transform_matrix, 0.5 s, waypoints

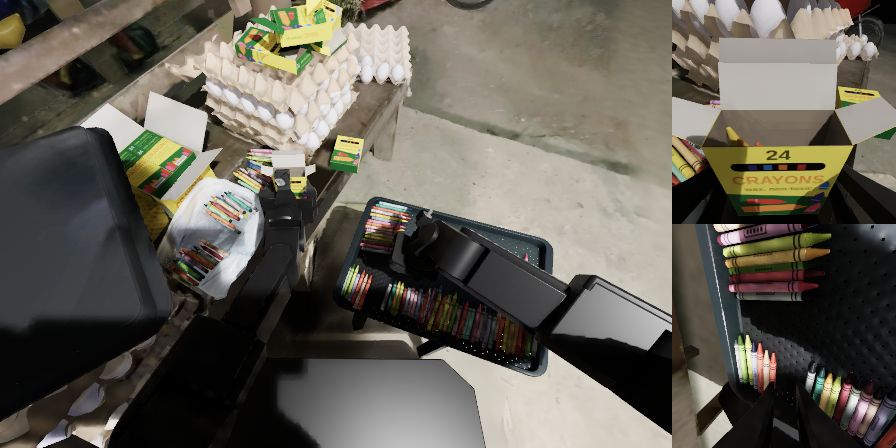R 466 -104 -13, 10 36 -93, -27 -89 -37, 16. L 634 124 56, 97 4 -24, 4 -100 0, 70. Base. Camera 219 24 596, 50 0 -86, 1 -100 1
right matrix: 0.957 -0.272 0.101 0.466 -0.290 -0.888 0.357 -0.104 -0.008 -0.371 -0.928 -0.013; gripper: 0.016
left matrix: 0.237 0.040 0.971 0.634 0.014 -0.999 0.038 0.124 0.971 0.004 -0.237 0.056; gripper: 0.070
base: 0.000 0.000 0.000

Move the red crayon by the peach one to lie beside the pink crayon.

right matrix: 0.942 -0.323 0.088 0.435 -0.331 -0.866 0.374 -0.052 -0.045 -0.382 -0.923 -0.046
left matrix: 0.238 0.040 0.970 0.634 0.014 -0.999 0.038 0.124 0.971 0.004 -0.238 0.056; gripper: 0.064
